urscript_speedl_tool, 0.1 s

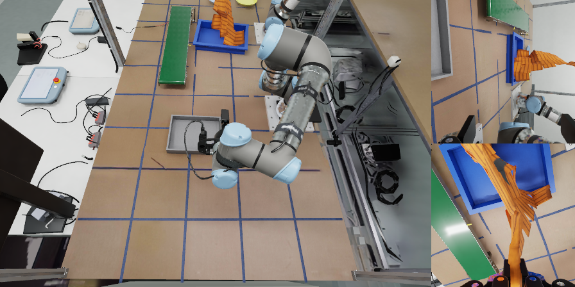R 104 535 1396, -13 94 -31, 93 1 -35, 12. L 60 716 515, 0 34 94, 0 -94 34, 88. Camera 1027, 4 87 49, 100 -4 0

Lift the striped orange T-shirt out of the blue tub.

speedl(in_tool([-0.030, -0.004, -0.076, 0.25, -0.10, 0.66]), a=5) # right
rq_move(255) # right
speedl(in_tool([0.000, 0.000, 0.000, 0.00, 0.00, 0.00]), a=5) # left
rq_move(0) # left
